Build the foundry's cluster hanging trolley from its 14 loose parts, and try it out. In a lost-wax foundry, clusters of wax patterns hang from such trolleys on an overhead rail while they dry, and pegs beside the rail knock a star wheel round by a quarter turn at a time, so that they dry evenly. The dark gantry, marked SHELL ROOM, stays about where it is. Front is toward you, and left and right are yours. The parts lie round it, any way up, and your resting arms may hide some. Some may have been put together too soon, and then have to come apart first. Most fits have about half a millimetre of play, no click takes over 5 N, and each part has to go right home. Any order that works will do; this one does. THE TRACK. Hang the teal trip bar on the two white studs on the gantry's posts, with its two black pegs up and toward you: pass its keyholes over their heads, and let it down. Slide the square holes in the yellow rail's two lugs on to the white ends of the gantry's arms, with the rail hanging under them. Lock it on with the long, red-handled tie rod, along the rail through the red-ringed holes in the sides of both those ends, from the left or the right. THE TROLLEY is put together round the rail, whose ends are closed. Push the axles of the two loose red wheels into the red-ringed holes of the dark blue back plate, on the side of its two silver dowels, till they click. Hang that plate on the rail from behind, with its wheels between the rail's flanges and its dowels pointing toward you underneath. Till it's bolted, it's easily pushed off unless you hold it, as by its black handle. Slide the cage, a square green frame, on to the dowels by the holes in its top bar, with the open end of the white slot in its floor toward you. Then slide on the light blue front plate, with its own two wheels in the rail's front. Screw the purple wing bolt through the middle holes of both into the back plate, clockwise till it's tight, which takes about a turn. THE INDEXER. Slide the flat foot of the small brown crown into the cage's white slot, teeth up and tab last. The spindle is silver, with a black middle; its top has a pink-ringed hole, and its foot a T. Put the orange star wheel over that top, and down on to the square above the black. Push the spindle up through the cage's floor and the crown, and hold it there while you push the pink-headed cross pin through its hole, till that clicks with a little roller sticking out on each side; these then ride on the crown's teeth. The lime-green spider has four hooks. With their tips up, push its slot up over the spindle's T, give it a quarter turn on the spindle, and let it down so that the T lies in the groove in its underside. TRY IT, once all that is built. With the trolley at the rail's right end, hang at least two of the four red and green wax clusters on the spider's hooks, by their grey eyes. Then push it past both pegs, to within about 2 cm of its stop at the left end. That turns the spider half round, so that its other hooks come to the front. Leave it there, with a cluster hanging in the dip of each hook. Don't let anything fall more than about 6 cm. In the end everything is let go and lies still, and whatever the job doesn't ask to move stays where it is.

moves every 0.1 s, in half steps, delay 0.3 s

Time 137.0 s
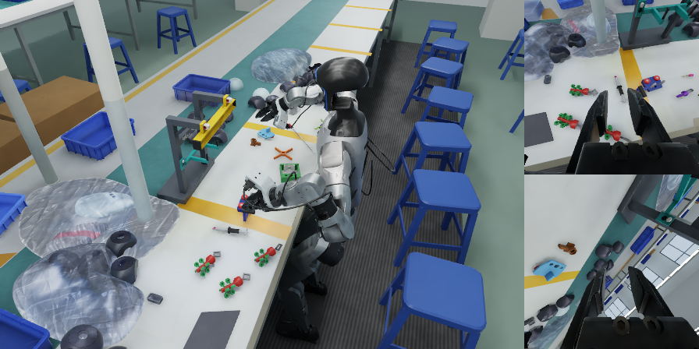C539 R497682560424563517436433462029e576645565 L487678437430559539549500587024e549671406

R556546615516514470500
R570560619516514462500
R579570623516514456500
R594580621515512450500
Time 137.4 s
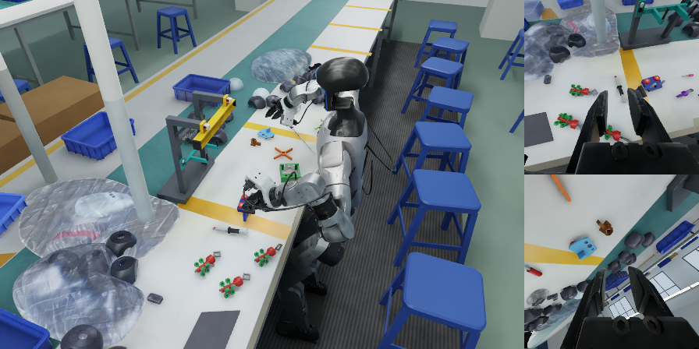C539 R507691579439574528422450461029e578638563 L487678437430559539549500587024e549671406

R600582620516510448500
R603576612514508447500
R600570605511506449500
R591556582508506459500
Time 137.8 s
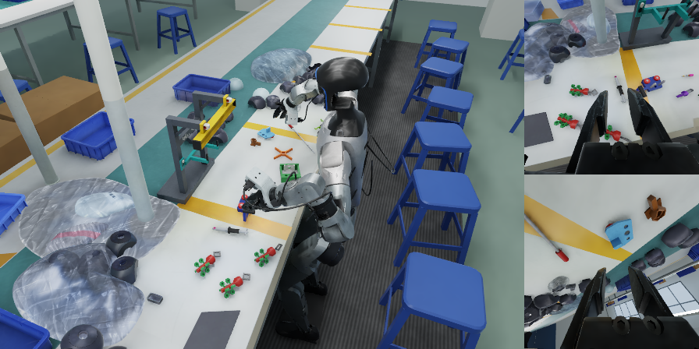C539 R519704599460584537411474463029e575647565 L487678437430559539549500587024e549671406

R584546563507506465500
R561522539505506477500
R537506524504504486500
R526498516503504492500
